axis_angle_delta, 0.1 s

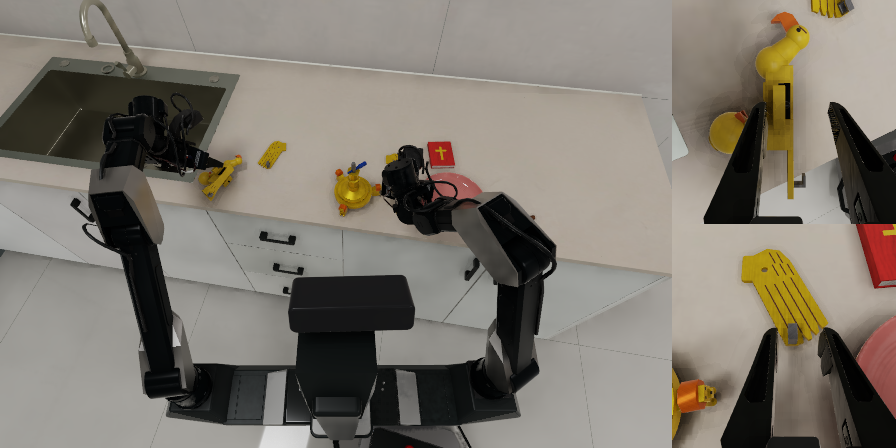R 450 -175 47, 86 -11 -50, -12 -99 1, 24. L 483 300 84, 38 -48 -79, -49 -83 27, 41. Camera -115 -7 798, 50 1 -87, -2 -100 -2

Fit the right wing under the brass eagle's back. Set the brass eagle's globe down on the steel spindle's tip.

right position: 0.0 0.0 0.0
left position: 0.5 -0.1 -0.7; rotation: -0.03 1.00 0.00 0.9; gripper: 4.2
